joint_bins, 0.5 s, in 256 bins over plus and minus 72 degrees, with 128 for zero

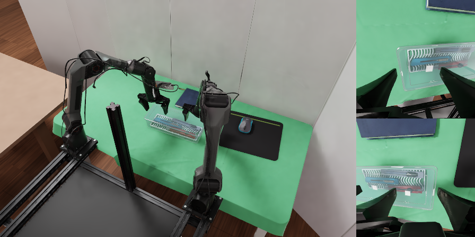R joints 26 110 -73 8 53 18, 324 -120 81, -1 17 -99, 5 -98 -17, 98. L joints -30 111 -72 -10 50 -27, 313 90 82, 1 -17 -99, 5 -98 17, 98. Camera -523 -464 1054, 62 32 -72, 46 -89 0

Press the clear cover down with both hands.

128 129 130 128 125 126 250 128 128 133 126 124 129 251
